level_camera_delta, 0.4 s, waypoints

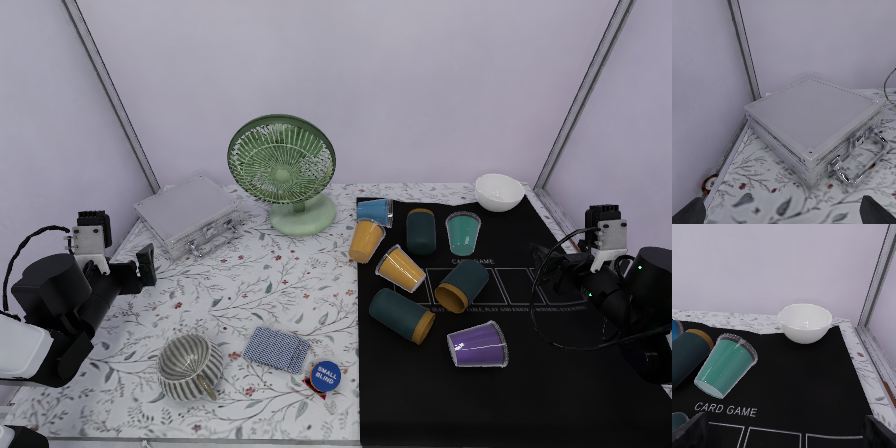R 402 457 434, -7 20 98, 100 -2 7, 90. L -409 455 442, -14 16 98, 99 10 12, 89. Camera 598, -1 67 74, 100 2 0

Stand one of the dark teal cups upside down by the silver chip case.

R405504439458456481499 L591483475486564499499
